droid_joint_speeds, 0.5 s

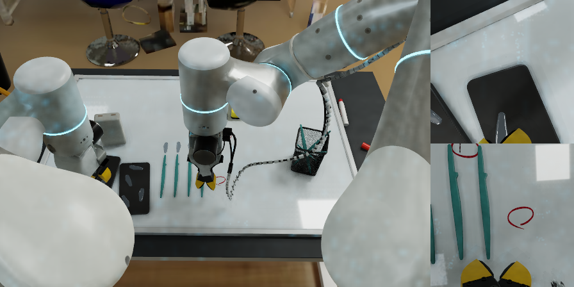R joints -140 37 0 110 -70 46 159, 577 33 43, -3 0 -100, -9 -100 1, 17. L joints 119 71 43 114 77 58 96, 612 308 35, 1 0 -100, 51 86 1, 7. Camera 61 34 836, 64 -3 -77, -3 -100 1

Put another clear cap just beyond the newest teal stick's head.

[-0.01, 0.81, -0.27, 0.28, 0.43, -0.01, 0.33, 0.88, 0.13, -0.19, -0.24, 0.03, -0.11, -0.06, -0.42, 1.00]
